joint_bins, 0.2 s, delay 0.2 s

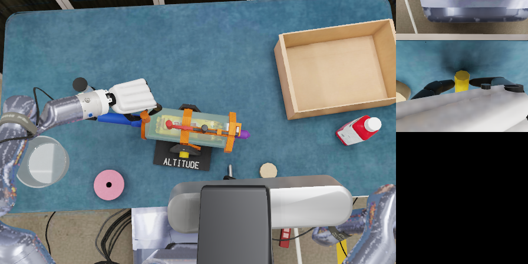R joints 37 -85 -11 -95 -111 50 -62, 233 -106 21, 27 2 -96, -3 100 2, 20, tips -30 83 144, -33 118 144, -39 82 102, -49 85 83, -67 89 77. L joints -79 -59 16 -66 126 57 -59, 422 140 225, -45 -19 -87, 37 -93 0, 22, tips 38 82 140, 43 120 138, 48 81 97, 58 84 76, 74 85 68. Camera 220 1 1124, 17 0 -99, -3 -100 0

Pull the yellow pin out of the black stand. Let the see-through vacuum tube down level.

128 128 128 128 128 128 128 0 128 128 128 128 128 128 128 128 128 128 128 128 128 128 128 128 128 128 128 128 128 128 14 128 128 128 128 128 128 128 128 128 128 128 128 128 128 128
